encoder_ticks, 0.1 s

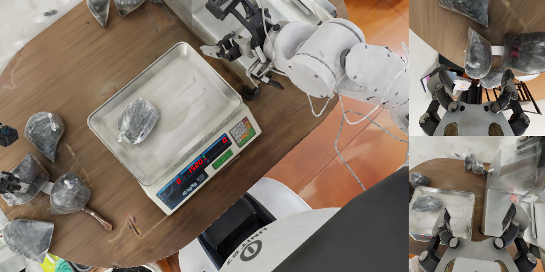R joints -66 -40 80 -136 -50 30 75, 457 -243 297, 82 12 -56, 17 -99 3, 120. L joints -6 -63 29 -38 1 -50 -57, 559 339 109, 1 -1 -100, -87 -49 -1, 111. Camera 225 -1 875, 14 -12 -98, -65 -76 0
1296,1591,2956,504,1479,2391,2902,120,1977,1330,2379,1612,2060,1482,1399,111

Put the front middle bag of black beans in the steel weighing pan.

1296,1591,2956,504,1479,2391,2902,120,2013,1312,2384,1645,2086,1482,1439,111
